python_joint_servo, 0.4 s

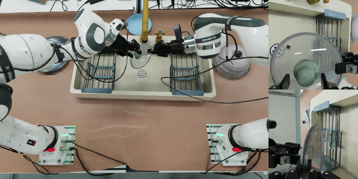R joints 5 5 29 -131 100 132 -44, 434 -47 282, 4 94 -35, -2 -35 -94, 14. L joints -19 7 -22 -121 -52 141 0, 428 32 268, -3 -65 -76, -3 -76 65, 59. Camera -38 30 1035, 32 1 -95, 0 -100 -2
right.servo_j([0.093, 0.096, 0.504, -2.282, 1.750, 2.295, -0.772])
right.gripper.move(0.014)
left.servo_j([-0.330, 0.115, -0.391, -2.114, -0.910, 2.463, -0.004])
left.gripper.move(0.059)

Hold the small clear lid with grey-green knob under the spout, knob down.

right.servo_j([0.091, 0.078, 0.503, -2.293, 1.735, 2.291, -0.760])
right.gripper.move(0.000)
left.servo_j([-0.289, 0.027, -0.371, -2.133, -0.894, 2.365, -0.013])
left.gripper.move(0.058)
